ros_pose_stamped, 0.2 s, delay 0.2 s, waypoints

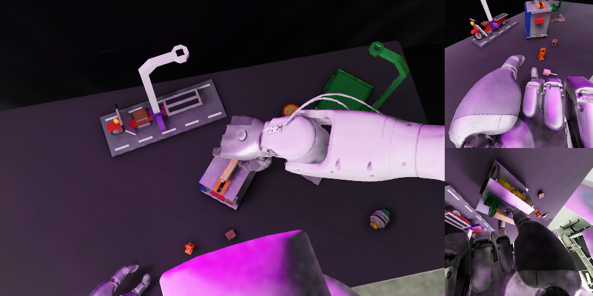R 417 -47 141, 5 4 -100, -72 -69 -6, 13, tips -45 -83 197, -44 -103 196, -28 -77 98, -6 -78 91, 12 -85 82. L 232 199 81, 65 -75 -13, -56 -35 -75, 31, tips -48 77 196, -47 116 196, -26 79 99, -6 81 93, 13 87 83. Camera 172 34 1059, 29 -6 -96, -21 -98 0
right_pose: {position: {x: 0.4175, y: -0.0472, z: 0.1410}, orientation: {x: -0.920, y: 0.391, z: -0.013, w: 0.030}}
right_gripper: {position: 0.0135}
right_thumb: {thumb_x: -0.0454, thumb_y: -0.0827, thumb_z: 0.1971}
right_index: {index_x: -0.0439, index_y: -0.1031, index_z: 0.1961}
right_middle: {middle_x: -0.0280, middle_y: -0.0772, middle_z: 0.0981}
right_ring: {ring_x: -0.0064, ring_y: -0.0777, ring_z: 0.0915}
right_little: {little_x: 0.0123, little_y: -0.0848, little_z: 0.0818}
left_pose: {position: {x: 0.2323, y: 0.1994, z: 0.0811}, orientation: {x: 0.493, y: -0.568, z: 0.659, w: 0.003}}
left_gripper: {position: 0.0309}
left_thumb: {thumb_x: -0.0475, thumb_y: 0.0769, thumb_z: 0.1963}
left_index: {index_x: -0.0466, index_y: 0.1159, index_z: 0.1960}
left_middle: {middle_x: -0.0262, middle_y: 0.0791, middle_z: 0.0991}
left_ring: {ring_x: -0.0060, ring_y: 0.0813, ring_z: 0.0934}
left_little: {little_x: 0.0128, little_y: 0.0866, little_z: 0.0831}

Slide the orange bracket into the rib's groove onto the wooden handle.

right_pose: {position: {x: 0.4175, y: -0.0472, z: 0.1409}, orientation: {x: -0.919, y: 0.392, z: -0.013, w: 0.030}}
right_gripper: {position: 0.0000}
right_thumb: {thumb_x: -0.0459, thumb_y: -0.0818, thumb_z: 0.1975}
right_index: {index_x: -0.0442, index_y: -0.1038, index_z: 0.1964}
left_pose: {position: {x: 0.2153, y: 0.1787, z: 0.0663}, orientation: {x: 0.620, y: -0.456, z: 0.632, w: 0.092}}
left_gripper: {position: 0.0338}
left_index: {index_x: -0.0466, index_y: 0.1157, index_z: 0.1960}
